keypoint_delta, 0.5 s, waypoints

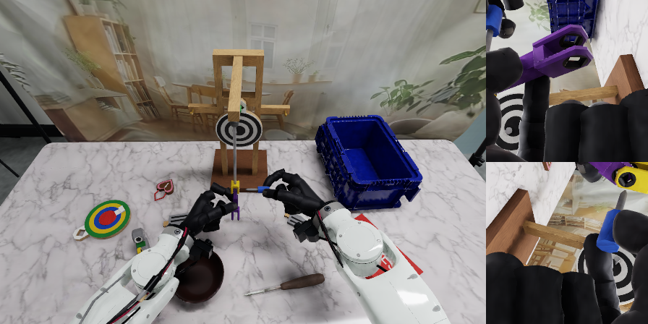R 55 505 387, -97 -21 13, -1 -49 -87, 12, tips -9 -148 192, 0 -158 183, -30 -138 94, -13 -137 83, 2 -129 80. L -21 540 371, 93 -34 12, 5 46 88, 12, tips -26 157 181, -17 164 176, -29 139 86, -18 136 76, 1 131 70. Camera 708, 0 73 68, 100 0 0

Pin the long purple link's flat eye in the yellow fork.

R500500499499494490500506511t499501501i500500500 L498491499499496491501508513t499499500i500501501
